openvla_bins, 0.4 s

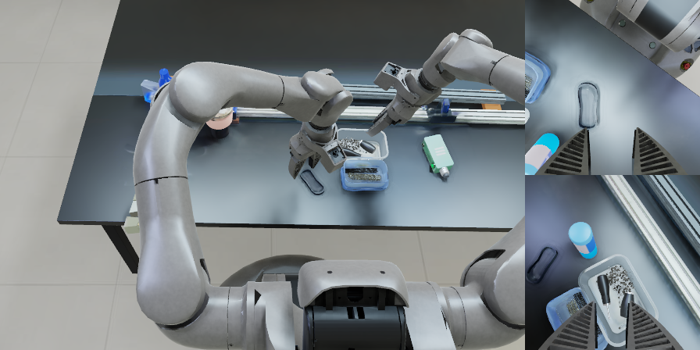R 308 -133 1288, -30 36 88, 51 -73 46, 36. L 107 -17 1252, -9 44 90, -83 47 -31, 51. Camera 1161, 0 -54 -84

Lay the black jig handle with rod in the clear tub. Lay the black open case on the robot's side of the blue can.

128 127 128 128 128 128 79 128 128 128 128 128 128 111
